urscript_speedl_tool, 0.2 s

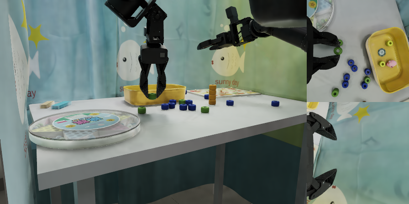R 247 -25 1254, -61 29 73, 77 1 64, 92. L -4 131 803, -3 97 25, 99 0 11, 26. Camera 194, 0 19 98, 100 0 0

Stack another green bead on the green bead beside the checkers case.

speedl(in_tool([0.000, 0.000, 0.000, 0.00, 0.00, 0.00]), a=5) # right
rq_move(0) # right
speedl(in_tool([-0.036, -0.052, -0.003, 0.00, 0.00, 0.00]), a=5) # left
rq_move(213) # left
